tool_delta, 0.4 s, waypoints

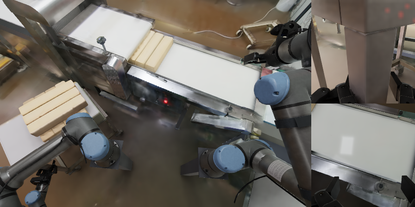R 440 493 451, 4 87 49, 100 1 -10, 88. L -809 1286 131, -13 22 97, 99 0 14, 54. Camera 920, 2 89 46, 100 -2 0

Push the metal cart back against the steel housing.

R500500500500500500501 L499522500502501499499
